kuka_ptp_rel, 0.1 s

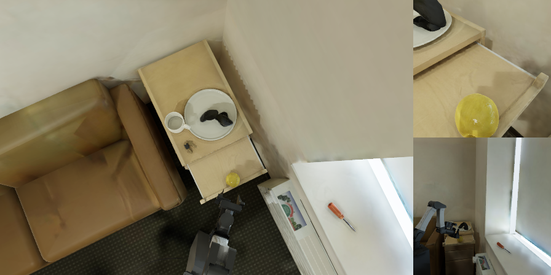R joints 6 126 34 66 1 0, 422 46 45, 89 9 -44, 10 -99 0, 74. Camera 465 198 1503, 11 5 -99, 42 -91 0

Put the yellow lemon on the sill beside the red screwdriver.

PTP_REL {A1 0.06, A2 0.32, A3 0.04, A4 0.38, A5 0.04, A6 -0.17}
